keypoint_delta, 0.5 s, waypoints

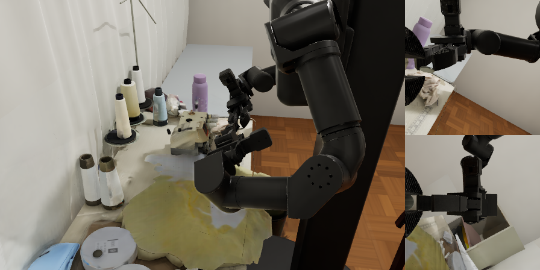R 121 568 1013, -11 5 -99, -86 50 12, 19. L 111 566 958, 26 20 94, 45 84 -30, 22. Camera 799, 0 51 86, 100 0 0

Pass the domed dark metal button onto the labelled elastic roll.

R515526499463459508484447505 L509508526499497502503505499
